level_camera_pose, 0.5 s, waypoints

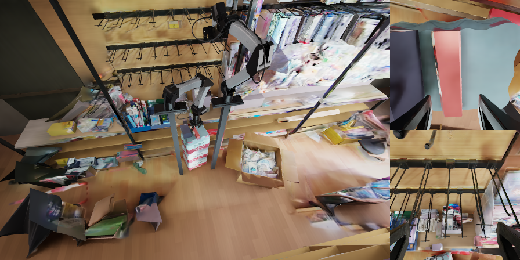R 112 428 1052, -14 55 82, 98 -2 18, 98. L 11 1141 891, -1 100 4, 92 0 38, 53. Camera 1234, 0 80 60, 100 0 0
R528607513486555582598498518098 L503785473499600504592500538053

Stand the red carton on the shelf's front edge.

R528607513486555582598499518098 L502789471499600500592500540053
